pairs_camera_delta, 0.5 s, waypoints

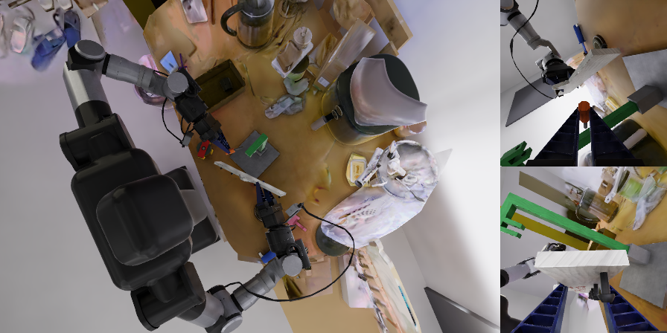R 38 60 1155, -27 -96 10, 43 -3 90, 46. L -77 -56 1168, 58 76 27, 15 -44 89, 15. Camera 1347, 1 -6 -100

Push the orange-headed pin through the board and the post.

R: position x=+34 y=-9 z=+7 rotation rx=-5.1 ry=-6.1 rz=+9.6 grip=-46 | L: position x=+1 y=+30 z=-47 rotation rx=-18.9 ry=+4.8 rz=-9.6 grip=-15
